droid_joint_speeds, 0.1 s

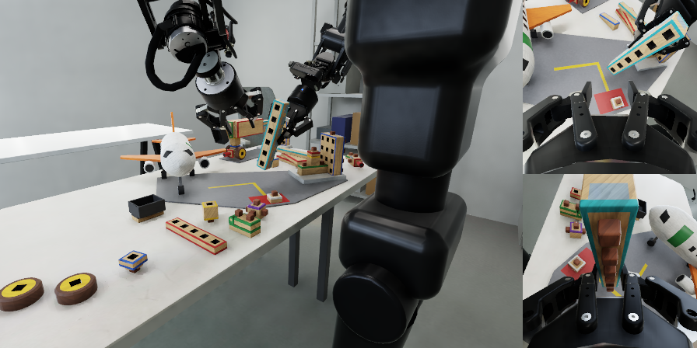R joints 102 -20 -54 92 -108 -26 5, 345 -37 159, 15 71 -68, 95 9 30, 32. L joints -90 55 35 -110 76 2 -10, 327 114 206, 32 -71 -62, -76 -58 27, 51. Camera -131 587 296, 62 -73 -29, -77 -64 0

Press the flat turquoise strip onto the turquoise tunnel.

[-0.30, 0.28, 0.14, -0.45, 0.08, -0.12, 0.08, 1.00, -0.09, -0.11, 0.01, 0.02, 0.33, -0.03, 0.08, 0.41]
